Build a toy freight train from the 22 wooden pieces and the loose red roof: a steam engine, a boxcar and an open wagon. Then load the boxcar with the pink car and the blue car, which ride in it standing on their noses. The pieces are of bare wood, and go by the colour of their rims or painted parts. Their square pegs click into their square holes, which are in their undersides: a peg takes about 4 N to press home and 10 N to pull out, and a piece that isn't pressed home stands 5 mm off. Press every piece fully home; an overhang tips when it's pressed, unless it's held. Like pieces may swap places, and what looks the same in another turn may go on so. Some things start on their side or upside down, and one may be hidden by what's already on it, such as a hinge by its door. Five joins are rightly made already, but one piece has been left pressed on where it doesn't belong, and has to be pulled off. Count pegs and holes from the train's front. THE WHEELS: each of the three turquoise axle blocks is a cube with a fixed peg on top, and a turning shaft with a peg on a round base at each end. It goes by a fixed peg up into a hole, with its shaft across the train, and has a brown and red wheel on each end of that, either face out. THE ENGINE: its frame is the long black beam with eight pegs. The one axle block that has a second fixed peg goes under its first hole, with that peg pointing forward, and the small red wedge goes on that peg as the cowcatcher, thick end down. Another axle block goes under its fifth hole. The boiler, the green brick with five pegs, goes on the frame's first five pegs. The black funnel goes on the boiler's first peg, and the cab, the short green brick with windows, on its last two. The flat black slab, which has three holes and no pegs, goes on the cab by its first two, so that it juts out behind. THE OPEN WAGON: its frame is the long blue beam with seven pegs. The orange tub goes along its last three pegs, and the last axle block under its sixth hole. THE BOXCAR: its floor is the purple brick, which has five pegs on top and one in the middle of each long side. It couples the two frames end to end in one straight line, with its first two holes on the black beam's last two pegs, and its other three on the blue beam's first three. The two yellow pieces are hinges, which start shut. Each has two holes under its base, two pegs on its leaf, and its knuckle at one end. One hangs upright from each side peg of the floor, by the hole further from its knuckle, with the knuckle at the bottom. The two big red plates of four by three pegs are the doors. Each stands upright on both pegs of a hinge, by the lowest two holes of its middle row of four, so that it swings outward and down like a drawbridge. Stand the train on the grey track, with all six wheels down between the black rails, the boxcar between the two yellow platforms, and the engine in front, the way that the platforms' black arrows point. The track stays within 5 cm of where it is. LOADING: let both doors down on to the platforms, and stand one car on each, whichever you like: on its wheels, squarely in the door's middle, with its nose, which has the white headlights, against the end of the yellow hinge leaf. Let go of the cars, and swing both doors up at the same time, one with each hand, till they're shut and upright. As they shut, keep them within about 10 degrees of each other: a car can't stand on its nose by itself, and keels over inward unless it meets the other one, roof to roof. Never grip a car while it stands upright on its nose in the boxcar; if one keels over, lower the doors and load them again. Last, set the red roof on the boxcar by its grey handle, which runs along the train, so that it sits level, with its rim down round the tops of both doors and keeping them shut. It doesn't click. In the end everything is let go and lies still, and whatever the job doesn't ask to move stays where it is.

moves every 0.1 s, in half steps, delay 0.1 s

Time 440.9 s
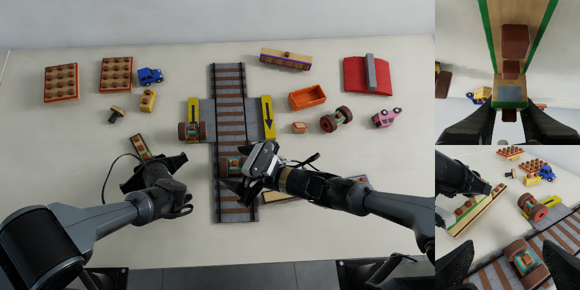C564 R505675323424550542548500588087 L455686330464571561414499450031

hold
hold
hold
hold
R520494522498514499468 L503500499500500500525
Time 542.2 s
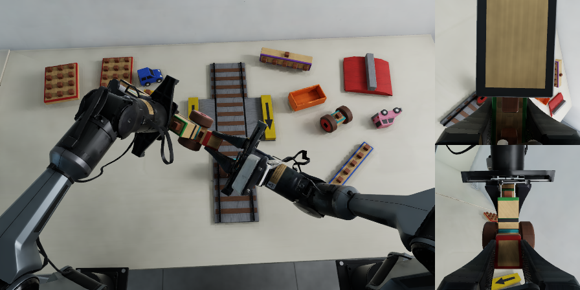C564 R494648326414500552544447573031 L473647339523585548545447572031

R497496501
R497494501
R497494501
R497496501
R497496501
R497496501
R497496501
R497494501
R497494501
R498496499
hold
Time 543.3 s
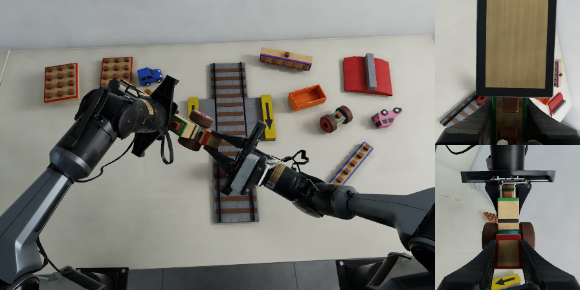C564 R493648326414500552544447573031 L473647339523585548545447572031

hold
R499496497
R500494496501498498490
R499494497
R499494497
R499494497
R499496497
R499496497
R499496497
R499496497
R499496497
R499496497
R499496497
R499496497
R499494497
R501496498
R500496500
R500496500
R501496498
R500496500
R500496500
R501496498
R502494501
R504494502500502500490
R504494502
R504496502
R502496501
R502496501
R502496501
R502496501
R502496501
R502496501
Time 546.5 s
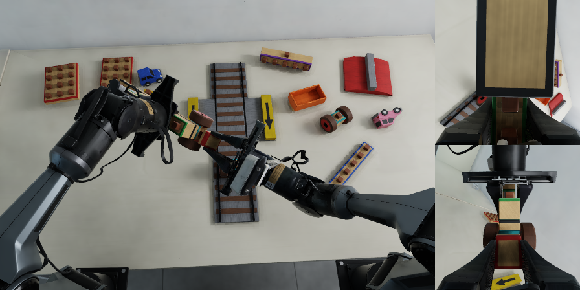C564 R493648326414500552544447573031 L473647339523585548545447572031

hold
hold
hold
hold
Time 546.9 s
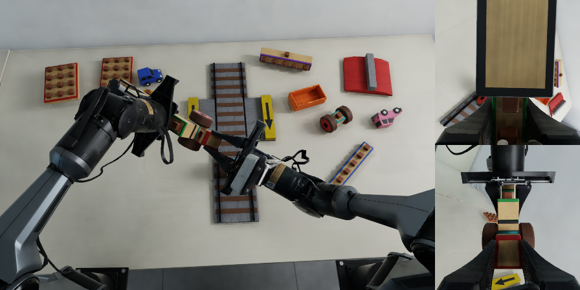C564 R493648326414500552544447573031 L473647339523585548545447572031

R499500502
R498502504
R496502503
R496504503
R495506502
R495508502
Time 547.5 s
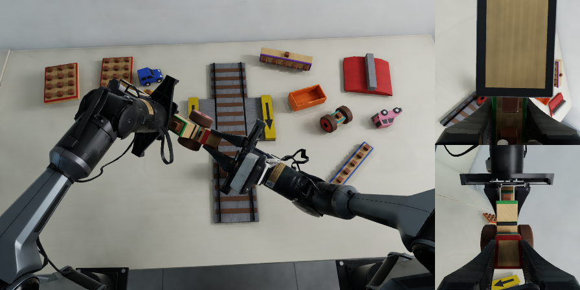C564 R493647327415499552544447572031 L473647340523585548545447572031

R495510502
R494510503
R492512503
R493512501
R495512502
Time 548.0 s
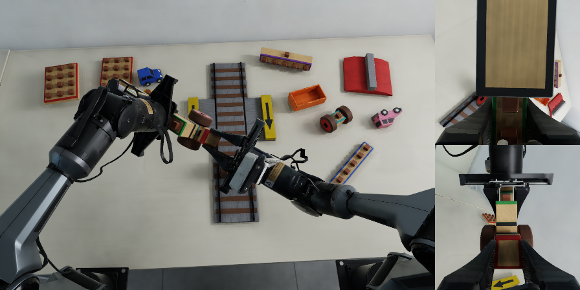C564 R493647327415499552545447572031 L472647340523585548545447572031

R496510500
R496510500
R496512500
R496512500
R496510500
R496510500
R496512500
R496512500
R496510500
R496510500
R496512500
R496512500
R501506498
R506500497
R505502496
R504504493
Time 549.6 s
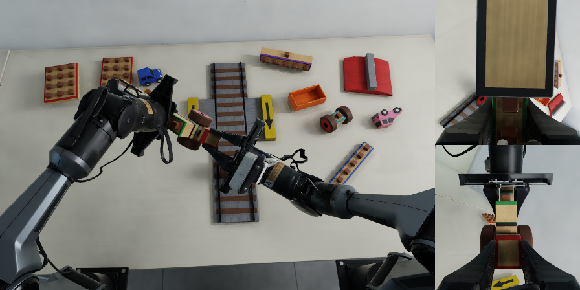C564 R493646327415499552545447572031 L472647340523585548545447572031

R504508493
R501510494
R501510494
R501510494
R501510494
R501510494
R503510495
R503510495
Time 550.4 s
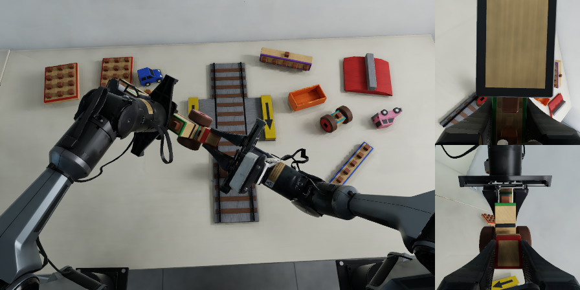C564 R493646327415499552545447572031 L472647340523585548545447572031

R502506496
R499504497
R499504497
R499504497
R499504497
R499502497
R499504497
R499504497
R499504497
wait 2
L500498500
L500496500
L500496500
L500496500
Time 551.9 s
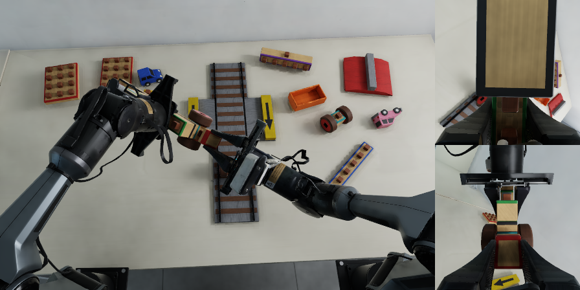C564 R493647326415500552545447572031 L472647340523585548545447572031

hold
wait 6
L503500499
hold
L504500497
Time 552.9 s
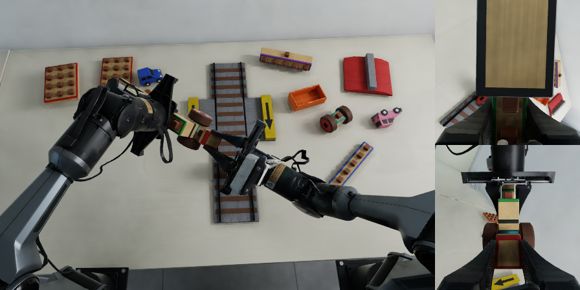C564 R493647326415500552544447572031 L473646340523585548545447572031

L504500497
L505500496
L505500496
L505500496
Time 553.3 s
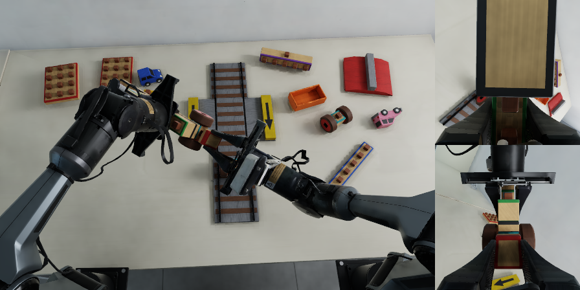C564 R493647326415500552544447572031 L473647339523585548545447572031

L504500497
L504498497
hold
hold
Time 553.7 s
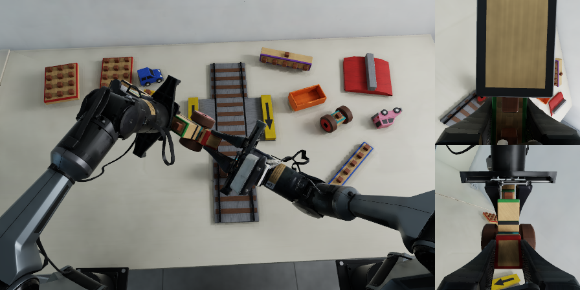C564 R493647326415500552544447572031 L474647339523585547545448572031

hold
hold
hold
hold
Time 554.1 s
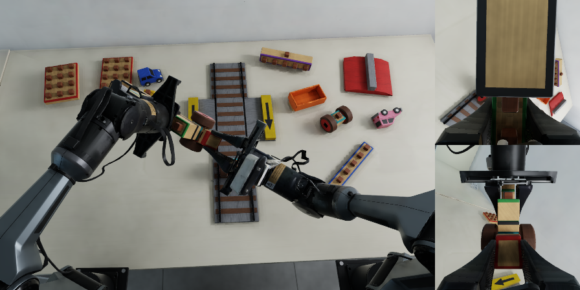C564 R493647326415500552544447572031 L474647339523585547545448572031

R499504506498500499490 L514496491499502493490
R496512512495500497490 L529494483497502489490
R491520513493500496490 L538490475494504486490
R489526517494502495490 L551488468492506480490
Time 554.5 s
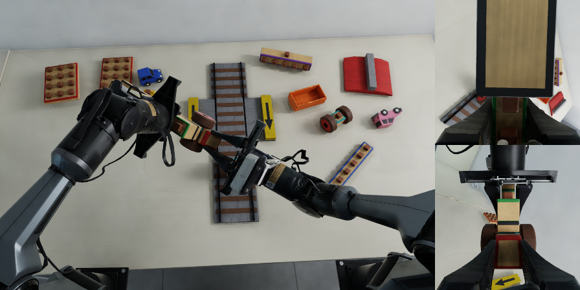C564 R493648327414500552544448573031 L474647338523585547545448572031

R492524516495502493490 L547488470493506483490
R493520514497502494490 L543488473495506484490
R494520512495502493490 L543488473495506484490
R494520512495502493490 L545488474495506484490
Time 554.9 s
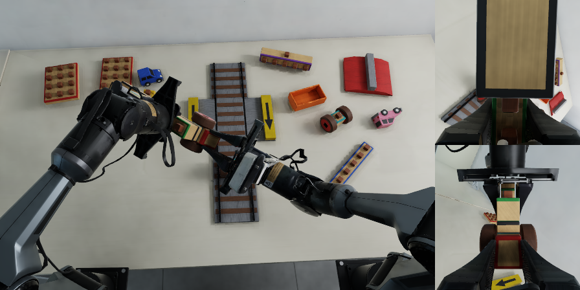C564 R493648327414500552544448573031 L474647338523585547545448573031

R495514509497502494490 L534490482497504487490
R496510507497500496490 L524494488497504492490
R495508506 L518494491499502493490
R495508506 L519494490499502493490
R497504505499500497490 L514496494500502496490
R499502502 L511496497
R500500500500500500490 L507496499501502498490
R501496498 L501498503503500499490
R501494498502500501490 L497498505
R502494496 L497498505
R505494496 L500498504
R506494497 L500498504
R506494497 L500498504
R505494496 L498498504
R505496496 L498498504
R505496496
R505496496
R505496496
R504494497 L500498504
R504494497 L500498504
R504496497
R504494497
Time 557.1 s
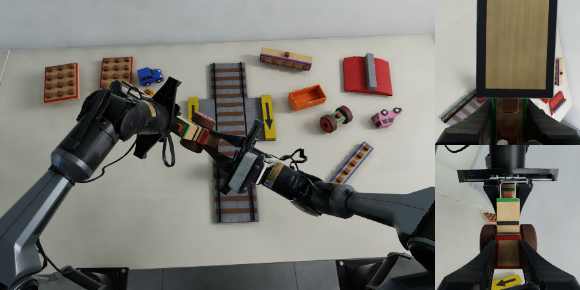C564 R493648327414500552544448573031 L474647338524585547545447572031

R504494497
R504494497
R504496497
R504496497
R503510504503496504490 L519494490498502495490
R500524509505494507490 L537490476495504488490
R497534514503496504490 L551488466491506482490
R493542519496500495490 L567484453489508478490
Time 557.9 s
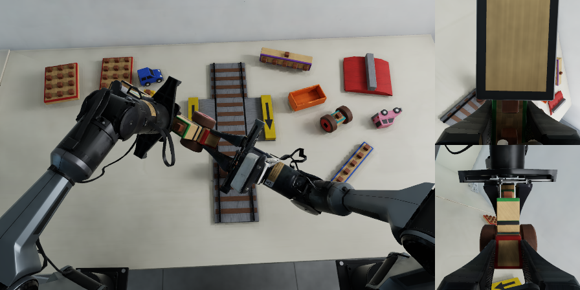C564 R493649328413495550545448573031 L474647338524585547545447572031

R494538517493502492490 L564484454489508478490
R492534516494502490490 L560486457490508479490
R493532514494502490490 L560484457490506479490
R493532514494502490490 L560484457490506481490
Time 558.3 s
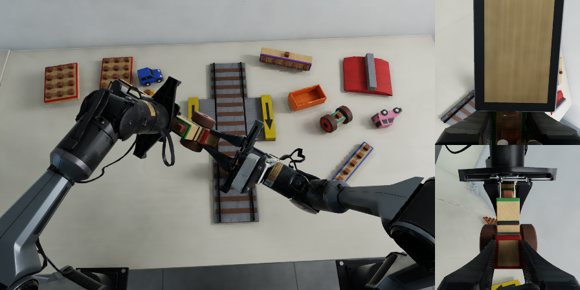C564 R493649328413494549545448573031 L474647338524585547545447572031

R493524510495500493490 L548488468492504485490
R495514506497500496490 L534492477494502490490
R494510503499498497490 L526494484497502494490
R494510503 L529492483496502491490
R495506502 L522494489497502494490
R496502500500498500490 L515496492497500496490
R496500498 L510496494499500497490
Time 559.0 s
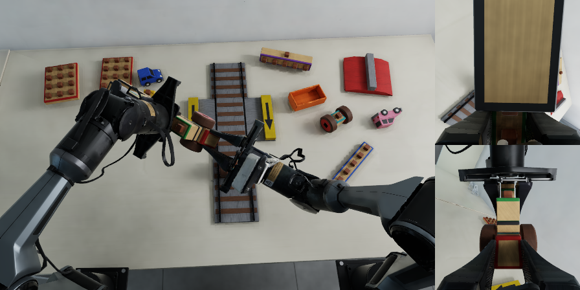C564 R493649328413494549545448573031 L474647338524585547545447572031

R497496496502498501490 L506498497500500500490
R498494495 L502498501
R499490493503496504490 L498500504501498503490
R499490493
R500490491
R503490490
R503490490
R503490490
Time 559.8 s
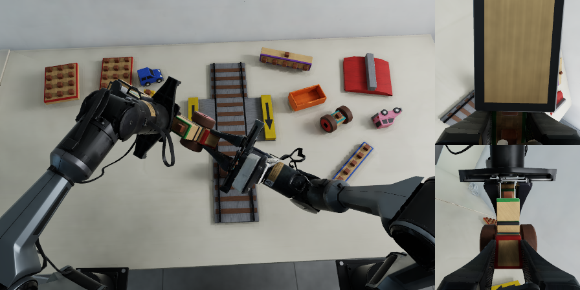C564 R493649328413494549544447573031 L474647338524585547545447572031

R500490491
R500490491
R500492491
R500492491
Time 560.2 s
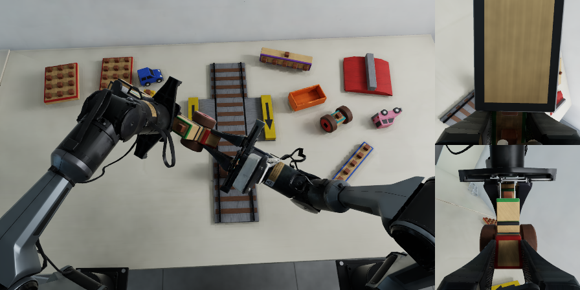C564 R493649328413493549545447572031 L475646338524585548545447572031

R500492491
R500492491
R500492491
R502492492
R501492494
R498492495
R498492495 L496502500
R498492495 L496502500
R498492495 L497500501
R498492495 L497502501
R498494495 L495502502
R498494495 L497502501
R498494495 L497502501
R498494495 L496502503
R498494495 L496502503
R497508505501496498490 L522498484496502491490
R497508505 L522498484496502491490
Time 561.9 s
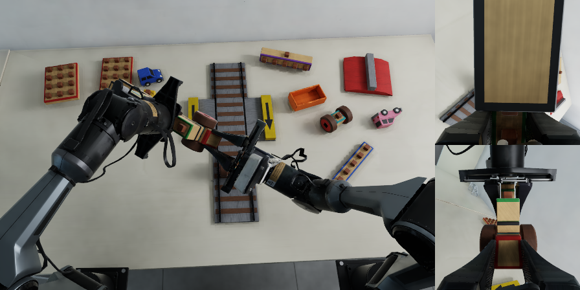C564 R494649327412493548544447573031 L475646338524585547545447572031

R497506505 L518498487497502494490
R495506504 L514498489498502495490
R495506504 L514498489498502495490
R495506504 L514498489498502495490
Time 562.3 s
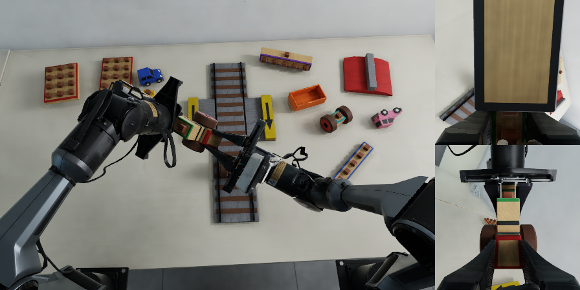C564 R494649327412493547543447573031 L475646338524585547544447572031

R495506504 L514498489498502495490
R495506504 L514498491498502495490
R495506504 L514498491498502495490
R495504504 L514498491
R498504504 L514498489498504495490
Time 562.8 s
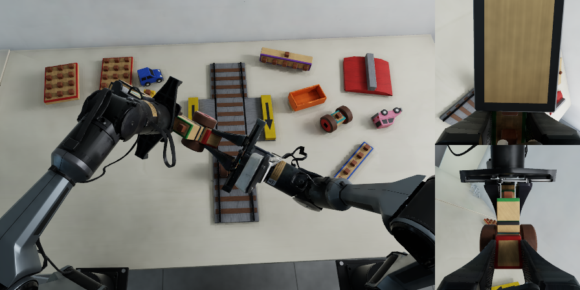C564 R493649328412493547543447573031 L475646338524585547544447573031

R499504502 L514498489497504496490
R499504502 L514498489
R499504502 L514498489
R499504502 L514498489
R499504502 L514498489
R499504502 L514498489
R499504502 L514498489
R499504502 L514498491
R499504502 L514498491
R499504502 L514498491
L514498491
R499504502 L514498491
R499504502 L514498491
R499504502 L511498492
R499504502 L513498493
R499504502 L513498493
L511498492
R499504502 L510498494
R499504502 L504500497500500500490
R499504502 L500500500
R499504502
hold
R499504502
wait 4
R500500500
hold
hold
hold
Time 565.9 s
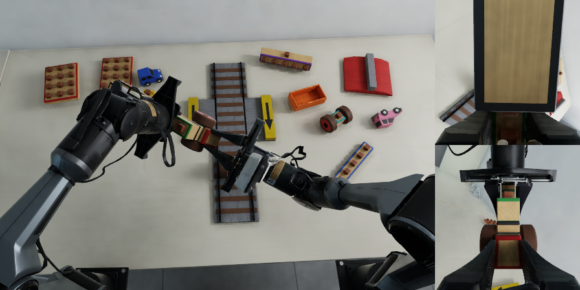C564 R493649328412493547543447573031 L474646338524585547544447573031

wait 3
R504496500499498502490
R504496500
R504496500
R503496499
R503496499
R503496499
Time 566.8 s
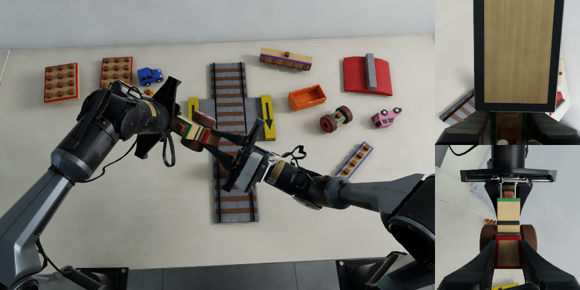C564 R493649328411493546543447573031 L475646338524585547543447573031

R503496499
R503496499
R503496499
R503496499
hold
hold
R501500498
R500502500
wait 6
R499514506502498501490 L518498487498504495490
R497522514498498495490 L537494476495506488490
R497520514 L533496479497506489490
R494518511 L530496482496506491490
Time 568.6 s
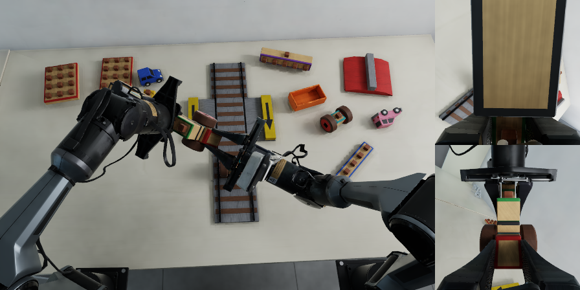C564 R494649328411493545541447574030 L475646338525585547543447573031

R494516511 L528496481497506492490
R494516511 L528496481497506492490
R494516512 L528496481497506492490
R494516511 L527496482497506492490
R494516512 L527496482497506492490
R494516512 L528494481497506492490
R494516511 L527494482497506492490
R494516512 L527496482497506492490
R494516512 L527494482497506492490
R494516511 L527494482497506492490
R494516511 L527494482497506492490
R494516511 L528494481497506492490
R494516511 L521496486498504495490
R494516512 L507498495499502497490
R494516512 L501500498500500500490
R494516511
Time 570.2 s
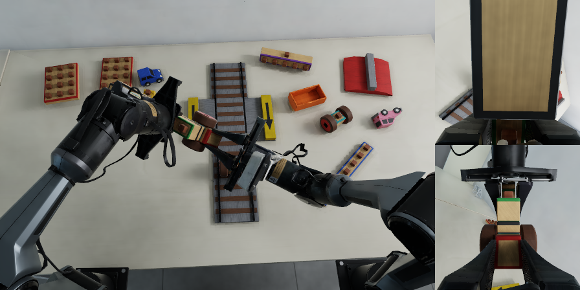C564 R494649328411493544541447574030 L475646338525585547543447573031

R494516511 L506500497
R495516509 L506500497
R495516509 L506500497
R495516509 L506498497
R495516509 L506498497
R495516509 L506500497
R495516509 L506498497
R495516509 L506498497
R495516509 L506498497
R495516509 L506498497
R495516509 L506498497
R495516509 L506498497
R495514509 L506500497
R496512507 L506498497
R499504502499500497490 L506498497
R500500500 L506498497
L506498497
L506500497
L506498497
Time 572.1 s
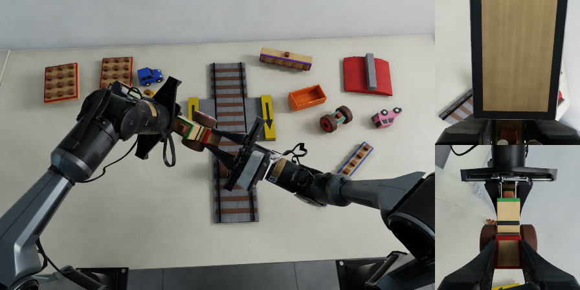C564 R494649328411493544541447574030 L475646338524585547543447573031

L506498497
L506498497
L506500497
L506498497
L506498497
L506500497
L506498497
L506498497
L506500497
L506500497
L506498497
R504496500503500504490 L506498497
R510488498502502501490 L506500497
R508488497 L506498497
R507490499 L504498497
R504490502
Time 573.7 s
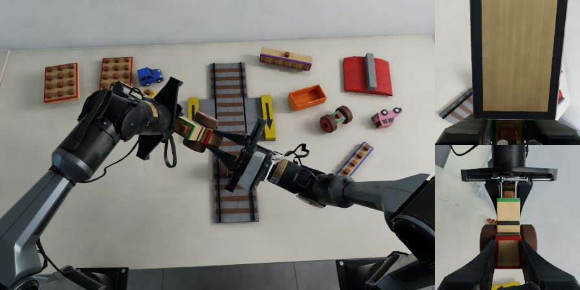C564 R494649328411494544541447575030 L476646337525585546543447573031

R502490501
R502490501
R502490501
R502490501
R502490501
R501492503
R501492503
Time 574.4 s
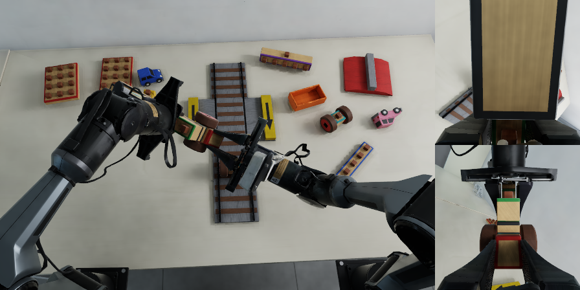C564 R495649328411494545541447574030 L476646337525585546543447573031

R501494503
R501494503
R501494503
R501494503
R501494503
R501494503
R502494501
R502494501
R500496500
R500496500
hold
R500500500
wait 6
R499498497499500502526
R499498497499500502526
R501498498499500502521
